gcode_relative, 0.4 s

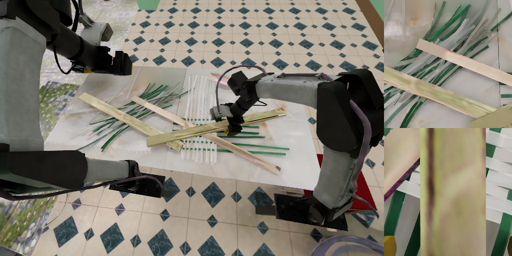R 290 -4 28, -19 44 -88, 92 39 -1, 79. L 277 361 315, 49 3 -87, 2 -100 -2, 94. Camera -55 36 619, 46 14 -88, 16 -98 -7

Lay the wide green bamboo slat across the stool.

T1 G91 G1 X0.2 Y-0.2 Z0.1 A0.1 B0.0 C0.0 S36.2
